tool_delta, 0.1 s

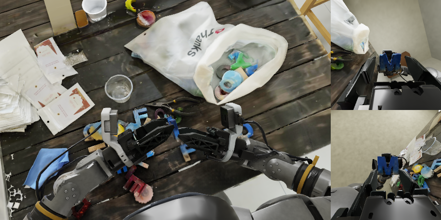R 31 551 131, -94 -28 19, -17 88 44, 47. L 1 537 147, 84 -12 53, 16 -87 -46, 64. Camera 701, 0 95 32, 100 0 0

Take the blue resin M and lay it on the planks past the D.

R513502480494499498455 L505498485501501500501
